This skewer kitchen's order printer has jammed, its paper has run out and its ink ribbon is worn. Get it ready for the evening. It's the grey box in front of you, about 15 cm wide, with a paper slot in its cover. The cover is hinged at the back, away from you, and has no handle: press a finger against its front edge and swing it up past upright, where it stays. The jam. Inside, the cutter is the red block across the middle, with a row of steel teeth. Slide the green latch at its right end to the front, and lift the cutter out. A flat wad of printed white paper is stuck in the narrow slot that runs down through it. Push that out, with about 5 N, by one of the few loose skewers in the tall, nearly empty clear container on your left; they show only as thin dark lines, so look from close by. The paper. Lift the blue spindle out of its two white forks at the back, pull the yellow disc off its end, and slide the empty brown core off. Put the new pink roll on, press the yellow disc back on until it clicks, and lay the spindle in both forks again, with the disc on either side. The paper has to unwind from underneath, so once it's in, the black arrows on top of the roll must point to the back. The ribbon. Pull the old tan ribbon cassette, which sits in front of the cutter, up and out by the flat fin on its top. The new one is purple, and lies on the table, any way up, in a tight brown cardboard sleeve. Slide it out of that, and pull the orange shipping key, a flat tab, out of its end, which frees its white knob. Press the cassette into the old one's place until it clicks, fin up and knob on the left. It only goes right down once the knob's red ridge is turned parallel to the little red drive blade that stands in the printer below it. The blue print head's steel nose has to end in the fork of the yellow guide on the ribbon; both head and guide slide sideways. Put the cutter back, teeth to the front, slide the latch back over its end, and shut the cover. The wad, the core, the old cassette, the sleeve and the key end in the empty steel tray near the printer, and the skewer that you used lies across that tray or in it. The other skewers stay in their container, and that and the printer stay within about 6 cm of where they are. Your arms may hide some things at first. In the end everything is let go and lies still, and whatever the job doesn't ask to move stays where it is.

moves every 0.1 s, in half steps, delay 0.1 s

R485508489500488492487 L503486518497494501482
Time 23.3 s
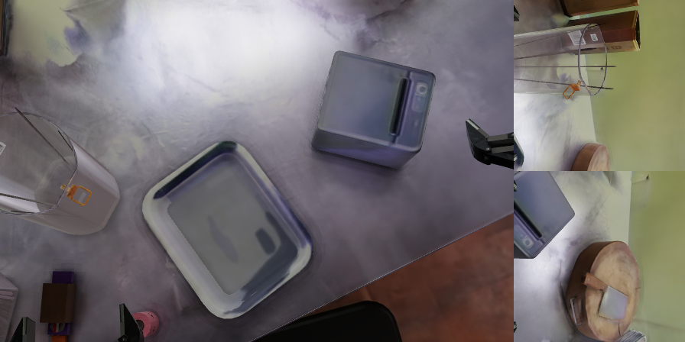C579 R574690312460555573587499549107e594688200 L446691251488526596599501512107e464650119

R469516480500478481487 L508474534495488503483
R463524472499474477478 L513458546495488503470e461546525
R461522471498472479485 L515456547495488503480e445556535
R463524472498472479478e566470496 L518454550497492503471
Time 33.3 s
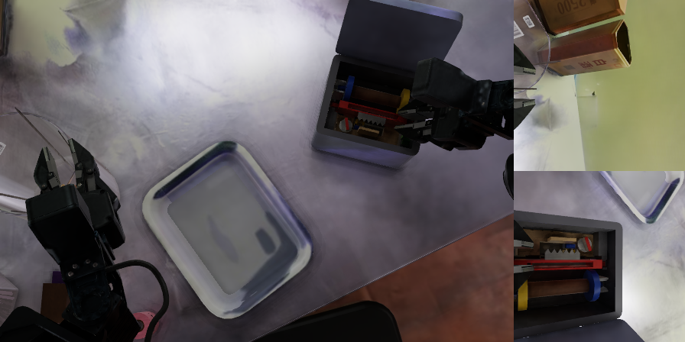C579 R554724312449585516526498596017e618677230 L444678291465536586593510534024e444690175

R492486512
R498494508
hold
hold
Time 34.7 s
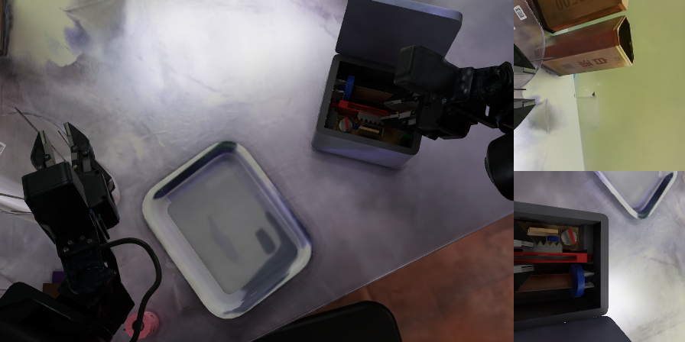C579 R549725315449585515526499596017e615678235 L441682297465536586593510534024e440689179

R499508502 L497504510
R499510502 L497504510
R500510500 L497504510
R501510498 L498504508
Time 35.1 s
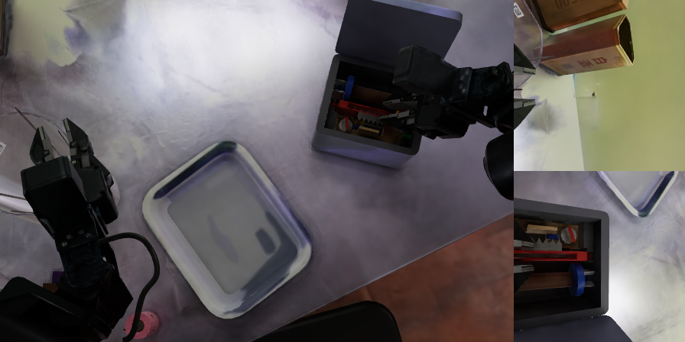C579 R549726316449585515526498596017e614678235 L441683299465536586593510534024e439689180

R499508497498500499482 L499502504500500500476
R499504497498500499482 L499500502500500500476
R500502500500500500489 L499500502500500500487
R500502500500500500489
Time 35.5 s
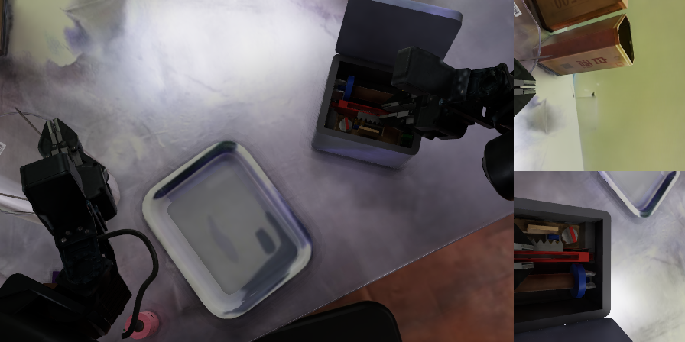C579 R549727316449585515526499597012e614678235 L440683300464536586593510534002e439689180

R500502500500500500489
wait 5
R500486500 L497468497
R500470500 L493438496
R499452502 L485406500504504501499
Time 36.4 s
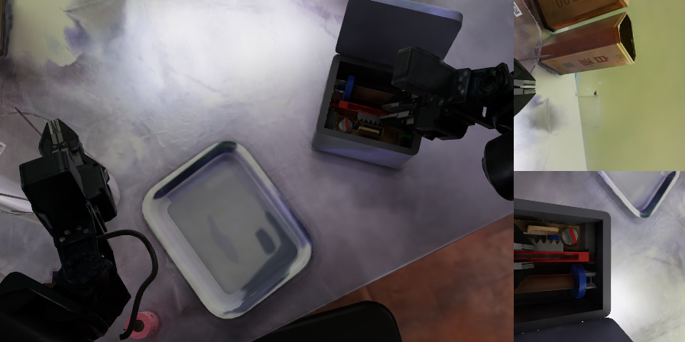C579 R549725315449585514526499596012e614678236 L440679299465538586594510533002e440689185

R499442502 L485398500504508499499
R499432502 L483384501507518498499e488486599
R499424504 L485374502508526496499e436460604
R485434502504494501490 L472386502507522498499
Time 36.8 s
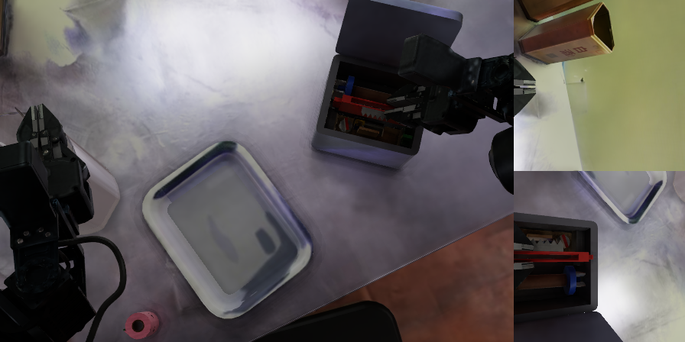C579 R549715315449585514526500597012e616676238 L442662298478538590597508521002e439688198

R472450495504488501490 L476398503504522499499e386430548
R466460489502486501490 L476404503504520499499e373418517
R478474495503492499490 L480444502502510501499
R468486490503488499490 L492452500502512501499
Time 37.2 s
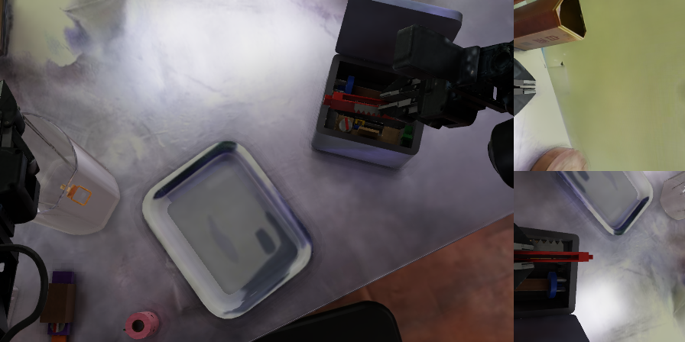C579 R544706313448585511519499598012e616673244 L438643298493536593600506505002e417673207

R452496481500480500490 L499438497501520498499e421428490
R440496477500476500490 L489422501503520499499e411410484
R462496488500484500490 L487452500501510503499
R460496487502484501490 L492452500500510500499
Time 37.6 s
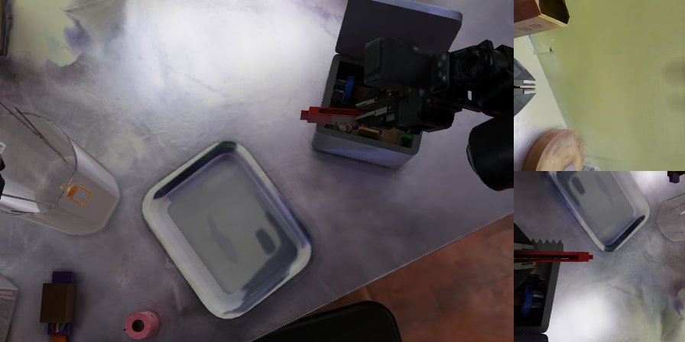C579 R536706310447585504507499600012e614673247 L438632298506536593600504493002e406662206

R449498482502480501490 L499438497501520498499e452430491
R438498476500476500490 L490422499503520499499e448416486
R462496488500484500490 L490450499502510501499
R460500487502484501490 L498450499503512499499
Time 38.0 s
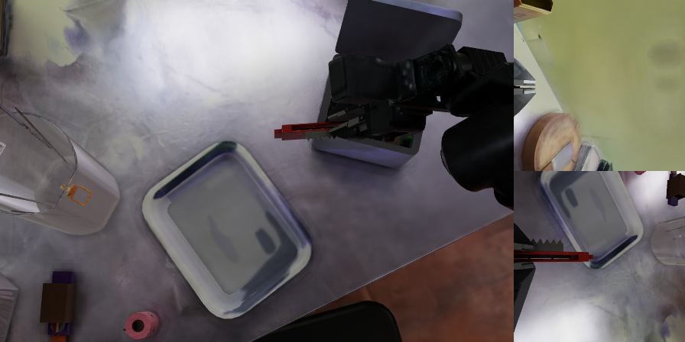C579 R526706306447585497493499600012e610673252 L438620298518535592598502480002e397648205

R448506479500480500490 L509438499501524496499e475438499
R445508476500478500490 L503432499503522497499e473432492
R443514480500478500490 L523458499504522499499
R440522477500476500490 L557482499504530499499
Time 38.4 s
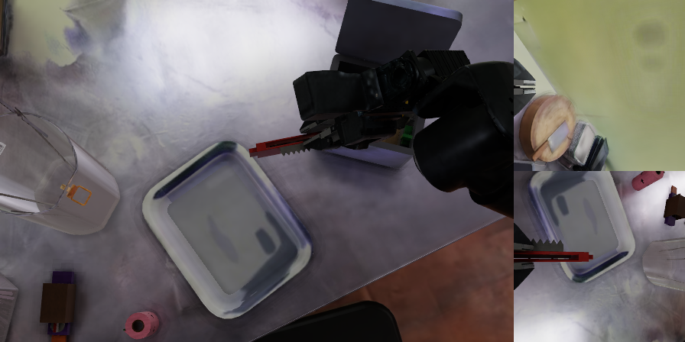C579 R517708302448585490480499598012e606673255 L440610297533534588594500465002e394640205

R457516482500482500490 L548494500503522499499e499492504
R466516487500488500490 L545508497503518497499e495500484
R466522487500486500490 L555528492504522499499
R461526484499484502490 L564534491503524499499
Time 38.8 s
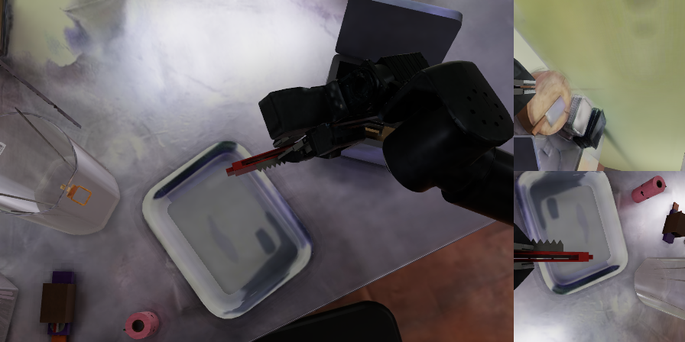C579 R508712298450585484468500595012e600674257 L451610297548531582586501449002e395640206

R464526487499486502490 L552542481503522497499e509536480
R465526485500488500490 L542552473503520497499e506542454
R466528483500486500490 L537566470501520498499
R476516490500490500490 L523542480501512498499
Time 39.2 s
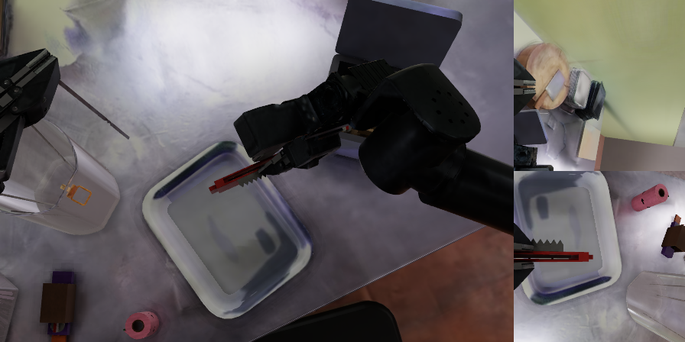C579 R501719294452585478457500590012e595676258 L462620293563527572575501434002e398650203

R478516491500492500490 L515542478501510496499
R470520488500490500490 L515552471503512497499e516544444
R465528485500486500490 L520568464501514496499e520548431
R477516493499492502490 L512548474499508497499
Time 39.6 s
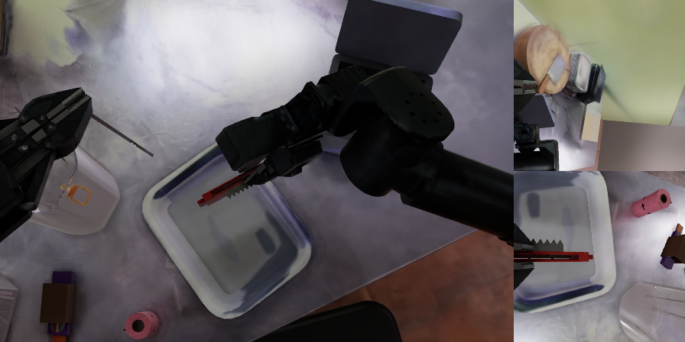C579 R496723292454585475452500588012e591677259 L465628289569525568570501429002e401658196

R477516493500492500490 L512546474499508497499
R470522488500488500490 L516552469503512497499
R463526484499486502490 L520568464501514496499
R478516491500492500490 L512548474499510497499
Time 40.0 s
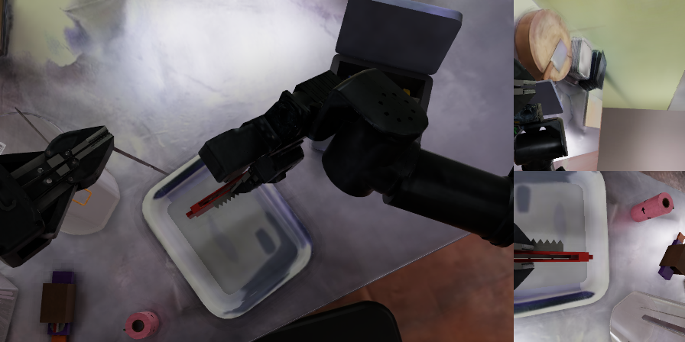C579 R491728290456585471445500584012e586677260 L467638283574523563564502423002e405665185

R492504498 L513546479497508497499
L514548481501508498499
L519552481499508497499
L516542484499508497499
